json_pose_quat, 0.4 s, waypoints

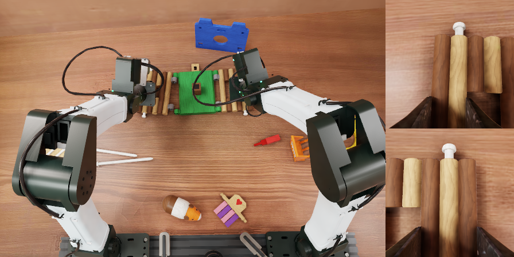R 446 -118 22, 52 1 -85, 3 -100 0, 47. L 447 180 23, 57 -6 -82, -10 -99 0, 31. Camera 50 10 786, 33 3 -94, -1 -100 -4
{"right": {"position": [0.446, -0.118, 0.022], "rotation": [0.002, -0.962, -0.016, -0.271], "gripper": 0.047}, "left": {"position": [0.447, 0.180, 0.023], "rotation": [0.016, 0.952, -0.048, 0.301], "gripper": 0.031}}

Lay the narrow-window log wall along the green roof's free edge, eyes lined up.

{"right": {"position": [0.446, -0.119, 0.022], "rotation": [0.003, -0.962, -0.015, -0.272], "gripper": 0.001}, "left": {"position": [0.439, 0.177, 0.021], "rotation": [0.006, 0.954, -0.016, 0.299], "gripper": 0.000}}
